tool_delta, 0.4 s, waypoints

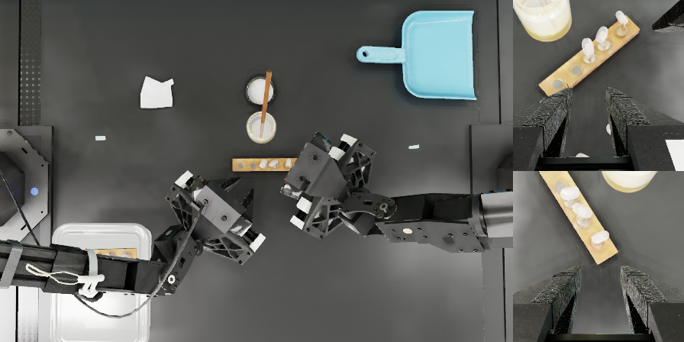R 70 732 21, -44 84 31, 52 -4 85, 31. L -32 719 -4, 49 67 56, 76 -2 -65, 22. Camera 778, -1 100 3, 100 1 0

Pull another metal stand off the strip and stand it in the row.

R504493496491529518493 L516479510469507524506
